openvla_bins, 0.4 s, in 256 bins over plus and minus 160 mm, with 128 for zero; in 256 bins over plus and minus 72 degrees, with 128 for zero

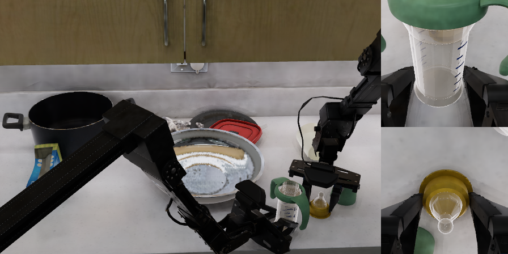R 303 185 991, 1 87 49, -91 -20 37, 43. L 213 206 944, 78 -7 63, 60 40 -69, 46. Camera 670, 0 -87 -49

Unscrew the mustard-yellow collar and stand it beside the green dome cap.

127 128 128 128 128 128 236 128 128 128 128 128 128 0
